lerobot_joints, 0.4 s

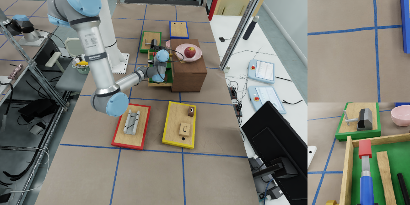R joints 40 -71 94 -33 139 -3, 383 -152 143, -18 62 -77, 98 7 -17, 23. L joints -89 -87 -100 -81 -130 5, 458 829 232, -5 10 -99, -7 -99 -10, 88. Camera 415 -1131 1006, -2 57 -82, 100 5 1
{"right_j1.pos": 39.7, "right_j2.pos": -70.6, "right_j3.pos": 93.8, "right_j4.pos": -33.2, "right_j5.pos": 139.3, "right_j6.pos": -3.2, "right_grip.pos": 26, "left_j1.pos": -89.0, "left_j2.pos": -87.2, "left_j3.pos": -99.7, "left_j4.pos": -81.1, "left_j5.pos": -130.2, "left_j6.pos": 4.6, "left_grip.pos": 100}

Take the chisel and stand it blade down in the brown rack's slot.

{"right_j1.pos": 47.5, "right_j2.pos": -73.6, "right_j3.pos": 106.2, "right_j4.pos": -44.4, "right_j5.pos": 146.8, "right_j6.pos": -5.7, "right_grip.pos": 0, "left_j1.pos": -89.0, "left_j2.pos": -87.2, "left_j3.pos": -99.7, "left_j4.pos": -81.1, "left_j5.pos": -130.2, "left_j6.pos": 4.6, "left_grip.pos": 100}
